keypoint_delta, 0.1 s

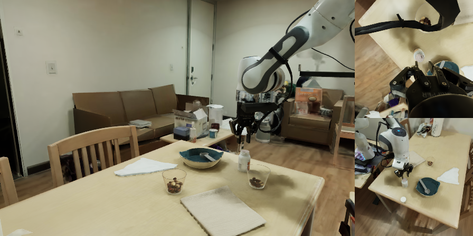R 286 325 975, 0 100 1, -97 1 -26, 40. Camera 459, 0 23 97, 100 -1 0

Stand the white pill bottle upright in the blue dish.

R517506489535501510465501491
